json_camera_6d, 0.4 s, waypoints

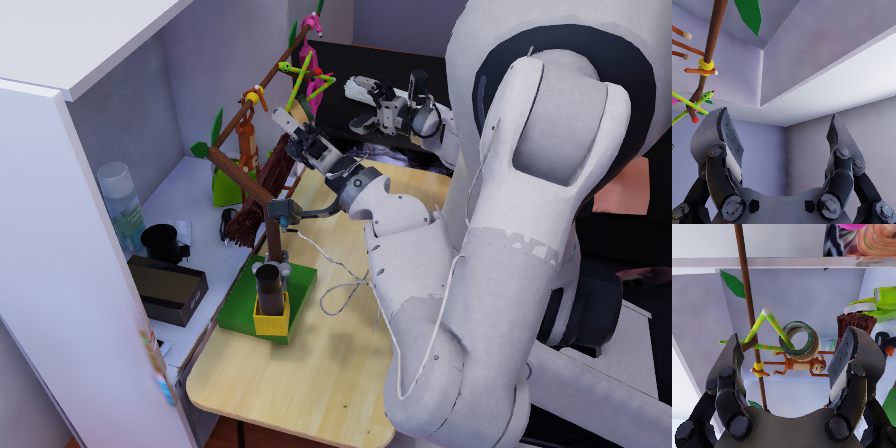R 38 -254 1238, -82 -40 40, -3 74 68, 90. L -76 -151 916, -71 -64 28, -21 -18 -96, 89. Camera 957, 0 -73 -69
{"right": {"position": [0.038, -0.254, 1.238], "rotation": [0.569, -0.544, 0.617, -0.029, 0.736, 0.676], "gripper": 0.090}, "left": {"position": [-0.076, -0.151, 0.916], "rotation": [-0.668, 0.744, 0.006, -0.212, -0.183, -0.960], "gripper": 0.089}}

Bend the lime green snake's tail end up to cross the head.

{"right": {"position": [0.040, -0.257, 1.240], "rotation": [0.568, -0.543, 0.618, -0.030, 0.737, 0.675], "gripper": 0.090}, "left": {"position": [-0.072, -0.144, 0.916], "rotation": [-0.671, 0.742, 0.001, -0.211, -0.190, -0.959], "gripper": 0.090}}
